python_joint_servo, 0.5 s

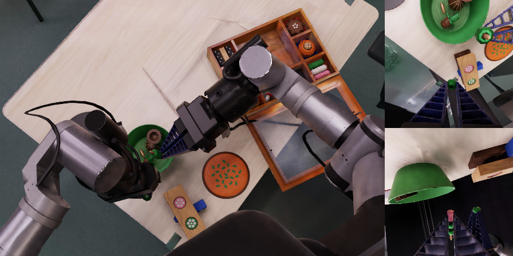R joints -31 -36 20 -66 -107 77 7, 355 -82 98, -5 87 -50, -97 7 22, 10. L joints -65 29 -53 -91 74 93 41, 301 -4 117, -17 -19 -97, -32 -92 23, 17. Camera 136 -16 1105, 23 -14 -96, -54 -84 0
right.servo_j([-0.536, -0.632, 0.355, -1.154, -1.866, 1.350, 0.115])
right.gripper.move(0.010)
left.servo_j([-1.128, 0.500, -0.930, -1.588, 1.299, 1.621, 0.715])
left.gripper.move(0.017)

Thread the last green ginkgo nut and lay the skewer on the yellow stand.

right.servo_j([-0.477, -0.613, 0.416, -1.264, -1.831, 1.358, 0.102])
right.gripper.move(0.000)
left.servo_j([-1.121, 0.552, -0.824, -1.517, 1.458, 1.538, 0.764])
left.gripper.move(0.000)
